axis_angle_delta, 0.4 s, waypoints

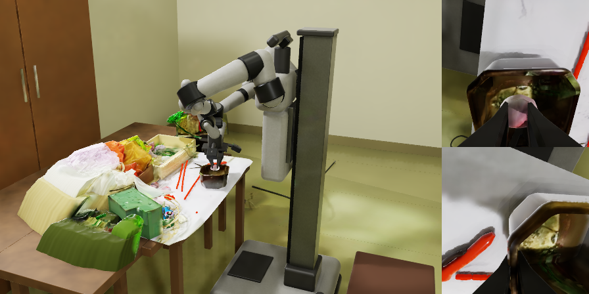R 268 -48 51, -5 13 -99, -36 92 14, 5. L 238 33 94, 0 0 -100, 97 26 0, 16. Camera -436 1681 831, 34 -87 -34, -93 -37 0

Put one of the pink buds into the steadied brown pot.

right position: -0.1 0.2 -0.1; rotation: 0.87 0.26 0.42 0.2; gripper: 0.0
left position: 1.0 -0.1 -4.2; rotation: -0.87 -0.24 0.42 0.5; gripper: 0.4
